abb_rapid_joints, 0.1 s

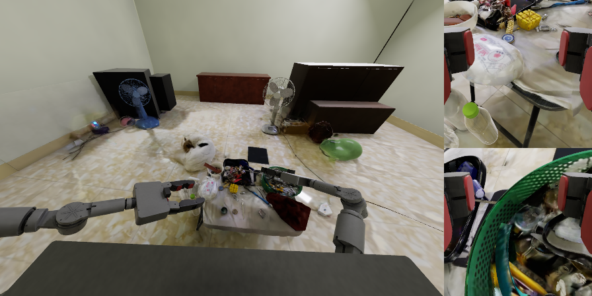R joints 118 -90 -50 -74 35 74 -43, 757 -335 79, 75 38 -55, 17 -90 -39, 106. L joints -102 -18 165 -123 68 10 -105, 520 155 148, 50 -71 -50, -84 -55 -5, 106. Torso joints 93. Base. Camera 133 3 775, 79 2 -62, 3 -100 1
T_ROB_R: MoveAbsJ [118.3,-89.9,-49.8,-74.4,35.2,73.9,-43.3], vmax, fine, tool0;
T_ROB_R: g_MoveTo 106.0;
T_ROB_L: MoveAbsJ [-102.5,-18.2,165.3,-123.3,67.9,10.4,-105.1], vmax, fine, tool0;
T_ROB_L: g_MoveTo 106.0;
Set_torso [93.3];
Set_base [0.0,0.0,0.0];

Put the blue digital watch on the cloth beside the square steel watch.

T_ROB_R: MoveAbsJ [117.1,-91.7,-49.8,-78.7,32.2,74.8,-40.4], vmax, fine, tool0;
T_ROB_R: g_MoveTo 105.8;
